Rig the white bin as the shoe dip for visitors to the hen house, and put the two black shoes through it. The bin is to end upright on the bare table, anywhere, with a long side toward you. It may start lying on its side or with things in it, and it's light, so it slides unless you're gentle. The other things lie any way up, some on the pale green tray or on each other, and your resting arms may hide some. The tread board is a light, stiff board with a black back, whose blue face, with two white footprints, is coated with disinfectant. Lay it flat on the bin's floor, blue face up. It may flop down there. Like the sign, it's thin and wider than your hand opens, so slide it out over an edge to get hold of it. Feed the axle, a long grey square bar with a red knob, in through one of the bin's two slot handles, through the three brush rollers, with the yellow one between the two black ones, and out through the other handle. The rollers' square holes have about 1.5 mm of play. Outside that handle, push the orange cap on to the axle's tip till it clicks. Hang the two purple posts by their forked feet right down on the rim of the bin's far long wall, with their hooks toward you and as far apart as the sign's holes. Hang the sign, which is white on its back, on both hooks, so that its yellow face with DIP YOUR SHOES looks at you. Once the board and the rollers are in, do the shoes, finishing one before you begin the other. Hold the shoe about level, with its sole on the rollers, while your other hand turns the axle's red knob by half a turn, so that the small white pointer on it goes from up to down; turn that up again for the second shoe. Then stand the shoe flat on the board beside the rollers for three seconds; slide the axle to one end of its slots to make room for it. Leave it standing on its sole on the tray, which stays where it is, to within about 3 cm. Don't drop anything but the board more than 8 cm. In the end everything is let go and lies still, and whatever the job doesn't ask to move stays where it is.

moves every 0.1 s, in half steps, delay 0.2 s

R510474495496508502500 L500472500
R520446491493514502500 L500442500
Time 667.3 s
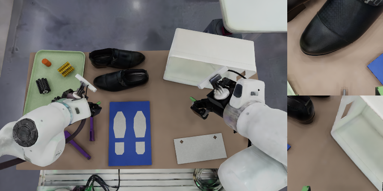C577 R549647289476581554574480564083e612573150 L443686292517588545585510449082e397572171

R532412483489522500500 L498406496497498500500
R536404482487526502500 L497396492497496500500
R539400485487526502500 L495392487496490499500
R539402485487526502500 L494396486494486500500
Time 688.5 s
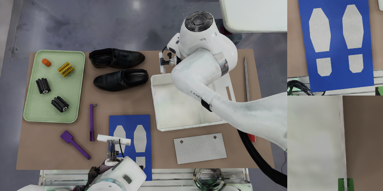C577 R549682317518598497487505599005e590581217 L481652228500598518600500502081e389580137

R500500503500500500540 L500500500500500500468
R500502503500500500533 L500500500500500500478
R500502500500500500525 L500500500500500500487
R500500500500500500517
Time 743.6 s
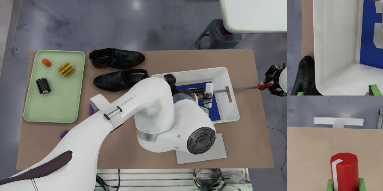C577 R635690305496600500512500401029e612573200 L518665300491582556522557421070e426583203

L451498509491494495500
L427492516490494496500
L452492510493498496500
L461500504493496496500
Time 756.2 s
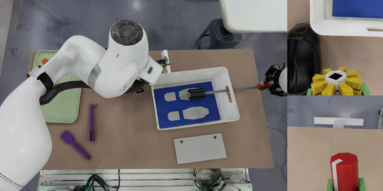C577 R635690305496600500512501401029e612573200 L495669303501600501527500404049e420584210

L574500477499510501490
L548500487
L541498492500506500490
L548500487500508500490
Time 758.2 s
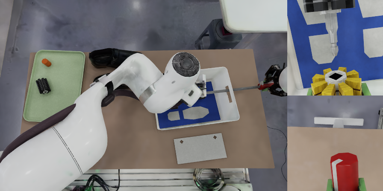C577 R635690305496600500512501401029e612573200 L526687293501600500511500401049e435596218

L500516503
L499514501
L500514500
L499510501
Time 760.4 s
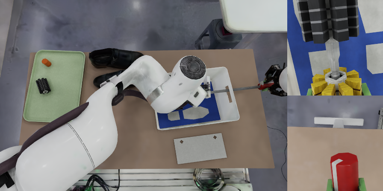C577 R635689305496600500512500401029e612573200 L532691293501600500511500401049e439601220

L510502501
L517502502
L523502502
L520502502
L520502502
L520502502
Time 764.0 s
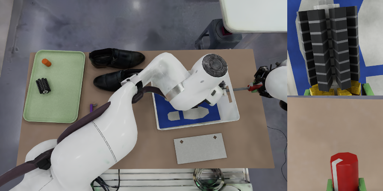C577 R623690303496600500512500401029e607572197 L547692294501600500512500401064e449615223

R504496501
R504496501
hold
hold
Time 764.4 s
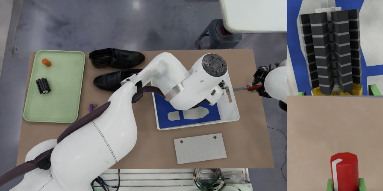C577 R623690303496600500512500401029e606572197 L546692295501600500512500401069e449615223

hold
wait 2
L493470499
L486440498
L487448496
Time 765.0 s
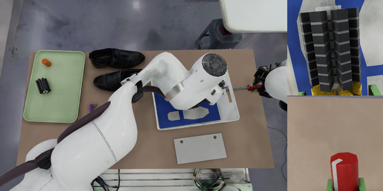C577 R623689303496600500512501401029e606572197 L546691295501600500512500401069e449614223

L477458498500496500500
L470466499500492500500
L456442500500490500500
L470454497
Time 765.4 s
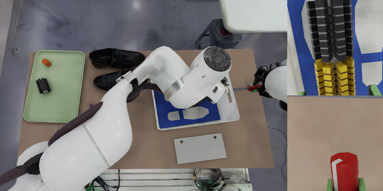C577 R623689303496600500512501401029e606572197 L542680295501600500515500401069e446609221

R510502501 L462484497500490500500
R520502502 L448500503500482500500
R527502503 L424486505501478499500
R517502505 L448480500500488500500
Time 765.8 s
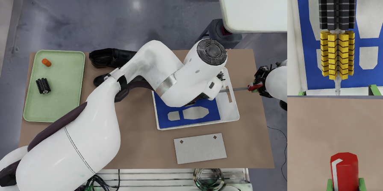C577 R625689303496600500512501401029e607572197 L534674295500600500524500403069e441601219

R517502505 L456494497500488500500
R523502505 L448502503500482500500
R530502506 L422492507501478499500
R519504504 L445488500501486499500
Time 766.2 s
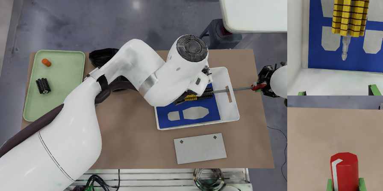C577 R629689304496600500512501401029e608572198 L522671296500600500535500406069e433593215

R516502504 L455496496500486500500
R519502504 L448502500500480500500
R528502505 L424496508501476499500
R520504505 L446490502501486499500
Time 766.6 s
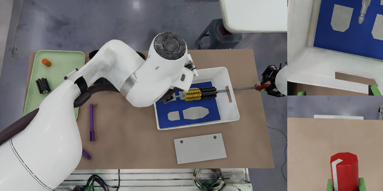C577 R633689304496600500512501401029e610573199 L510670296500600500548500412069e426587211

R507502504 L453498497500486500500
L448502500500482500500
L421498505501478499500
L448494500501486499500
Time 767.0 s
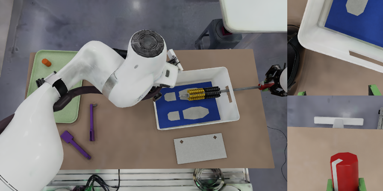C577 R636689305496600500512501401029e612573200 L498668297500600500559500419069e421583207

L453502497500486500500
L446506502500482500500
L422502507501478499500
L448496500501486499500
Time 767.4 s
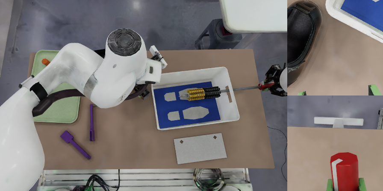C577 R636689305496600500512500401029e612573200 L487668298500600500568500427069e416579202

L456500497500486500500
L445506503500480500500
L420502507500478500500
L448498500501486499500
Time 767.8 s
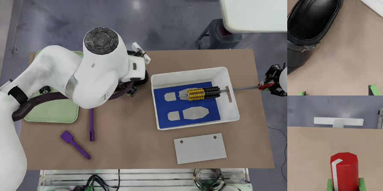C577 R635689305496600500512500401029e612573200 L475668299500600500578500437069e412577198

L456500497501486499500
L445504500500480500500
L419502504500478500500
L449500501501486499500
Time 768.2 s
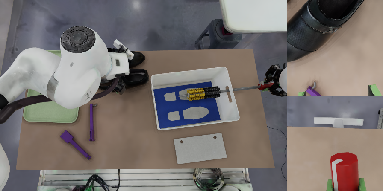C577 R635689305496600500512500401029e612573200 L463668299500600500585500447069e408575195

L458502498501486499500
L446504502500480500500
L421500505500478500500
L449500501501486499500
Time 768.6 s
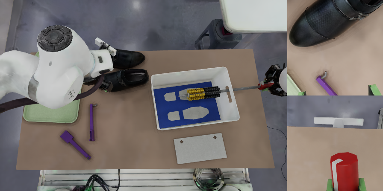C577 R635689305496600500512500401029e612573200 L451668300500600500591500459069e405574192

L456502497501486499500
L445504500500482500500
L421502502500478500500
L449500501500486500500
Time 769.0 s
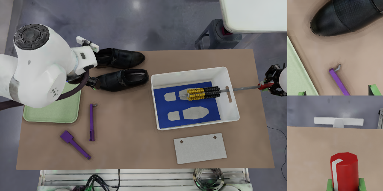C577 R635689305496600500512500401029e612573200 L441667301500600500595500469069e403574189

L458506498500486500500
L443510502500480500500
L419512504501478501500
L449504501503486500500
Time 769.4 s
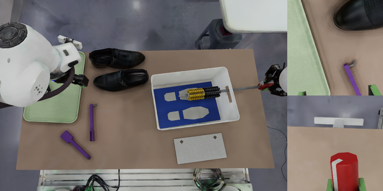C577 R635689305496600500512501401029e612573200 L427668302500600499599500484069e400573188

L460508498501486501500
L445516500500480500500
L419520504500478500500
L449514504501486499500
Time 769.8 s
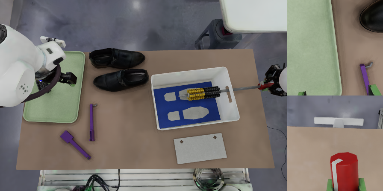C577 R635689305496600500512501401029e612573200 L418669302500600500600500495069e399573187

L462514503500486500500
L452522501500480500500
L425528504501478501500
L451518503503486500500
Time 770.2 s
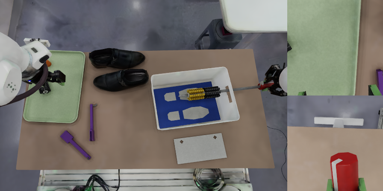C577 R635689305496600500512501401029e612573200 L405673303500600499599500511069e397573187

L460516501500486500500
L453518503500482500500
L439524503500482500500
L453518503501486501500
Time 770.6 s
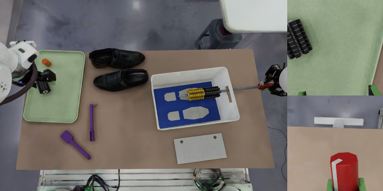C577 R635689305496600500512501401029e612573200 L393677303500600500597500523069e396573189

L480510501500494500500
L480508501500494500500
L477510501500492500500
L476510502501492499500
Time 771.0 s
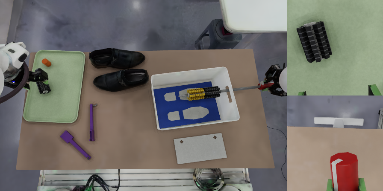C577 R635689305496600500512501401029e612573200 L387679304500600500596500530069e395574191

L483508500
L486506500500496500500
L486506500500494500500
L484506502
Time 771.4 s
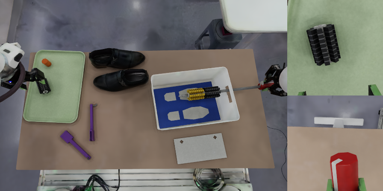C577 R635689305496600500512501401029e612573200 L383681304500600500594500534069e395574192

L483506500501496501500
L490504499
L496504499
hold
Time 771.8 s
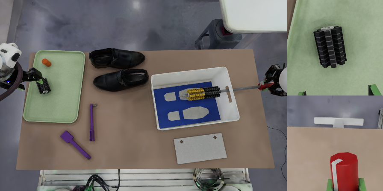C577 R635689305496600500512501401029e612573200 L380682304500600500593500536069e395574192

hold
hold
hold
hold
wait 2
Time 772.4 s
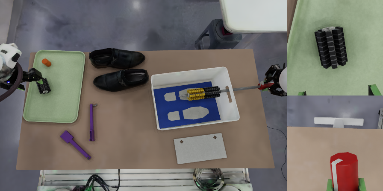C577 R635689305496600500512501401029e612573200 L380682304499600500593501536069e395574193

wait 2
L495526511499496499500
L488554522499492499500
L487574532500492497500
L490570531501494499500
L494548521501496499500
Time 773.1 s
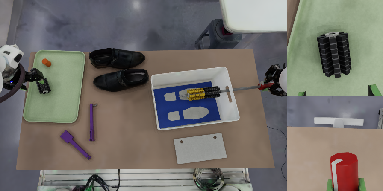C577 R635689305496600500512501401029e612573200 L378689306500600500592501540069e395576197

L495542514
L497538509
L499536507499498499500
L499522504
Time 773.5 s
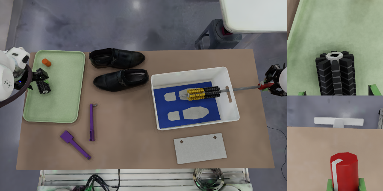C577 R635689305496600500512501401029e612573200 L377701310500600500591500542069e395579206

L499516504
L500516503
L501520501
L503518503
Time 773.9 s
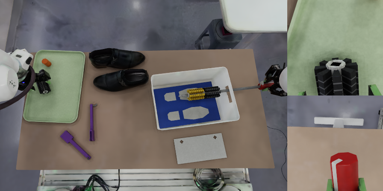C577 R635689305496600500512501401029e612573200 L377705310500600499590501543069e396580209

L503514503
L501516501
L501518501
L500512503
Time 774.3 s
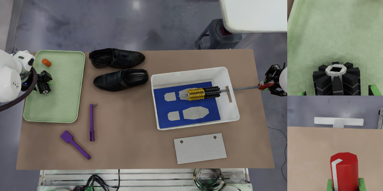C577 R635689305496600500512501401029e612573200 L377708311500600499590501543069e396581210

L500504503
L501500501
hold
hold
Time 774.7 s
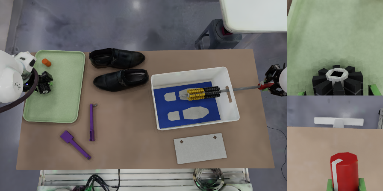C577 R635689305496600500512501401029e612573200 L376710311500600500590501543069e396582211

hold
hold
hold
hold
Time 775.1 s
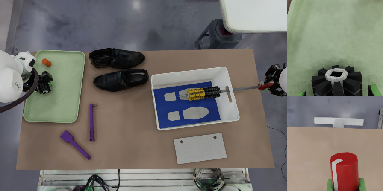C577 R635689305496600500512501401029e612573200 L377710311500600500590500543069e396582211

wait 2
R500500500508500500490 L500500500500500500460
R500500500518500501490 L500500500500500500460
R500500500528500502490 L500500500500500500460
R500500500533500503490 L500500500500500500460
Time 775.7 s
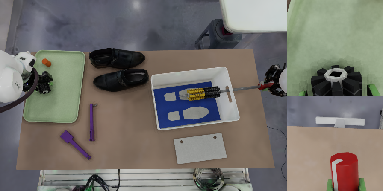C577 R636689305495600503512504401029e610573199 L377710311500600500590500543062e396582211

R499500501527500503490 L500500500500500500460
R497500500523502502490 L500500500500500500460
R499500501511500502490 L501470501500500500460
L503442500500502500490
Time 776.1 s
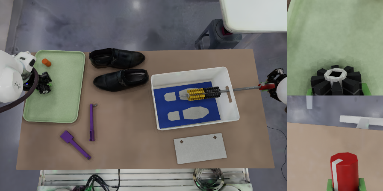C577 R636689305494597524512525404029e603571193 L377710311500600500590500543050e396581210

L524426495500510500490
R499500504 L541438489501518501490
R499500504 L552454491501520501490
L551458490500520500490
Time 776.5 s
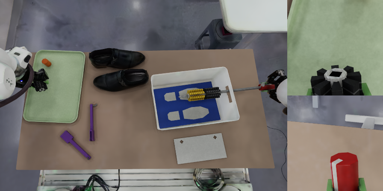C577 R636689305493596526512527404029e602570192 L380699311501600500592499538050e396579206

L552456489499522501490
L556458490499524501490
L537474493500514503490
L532474495500514500490
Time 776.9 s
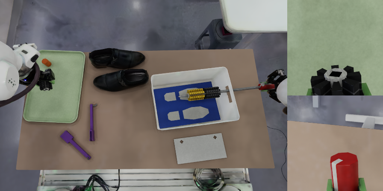C577 R635689305493596526512527404029e602570192 L392690309501600500597499523050e397576199

L539468493501520501490
L562456490500524500490
L538470492500514500490
L529476492499514501490
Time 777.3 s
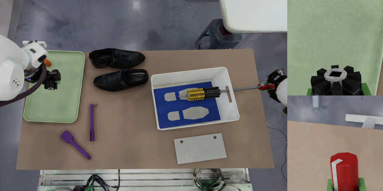C577 R635689305493596526512527404029e602570192 L403682308501600500600499506050e398575196

L541472495501520501490
L566458491501524501490
L535472492500514500490
L529484492499514501490
